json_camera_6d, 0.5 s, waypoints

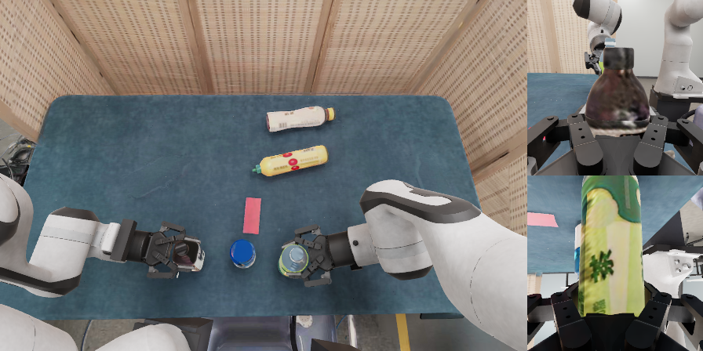R 62 205 732, -90 29 33, 14 90 -41, 56. L -176 193 738, 99 15 0, -14 90 -40, 54. Camera 888, 2 -38 -93
{"right": {"position": [0.062, 0.205, 0.732], "rotation": [0.418, 0.317, 0.851, 0.140, 0.903, -0.405], "gripper": 0.056}, "left": {"position": [-0.176, 0.193, 0.738], "rotation": [0.062, -0.398, -0.915, -0.137, 0.905, -0.403], "gripper": 0.054}}

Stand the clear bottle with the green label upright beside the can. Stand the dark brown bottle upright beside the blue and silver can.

{"right": {"position": [0.058, 0.187, 0.749], "rotation": [0.383, 0.305, 0.872, 0.106, 0.923, -0.369], "gripper": 0.016}, "left": {"position": [-0.170, 0.188, 0.746], "rotation": [0.013, -0.374, -0.927, -0.082, 0.924, -0.374], "gripper": 0.014}}
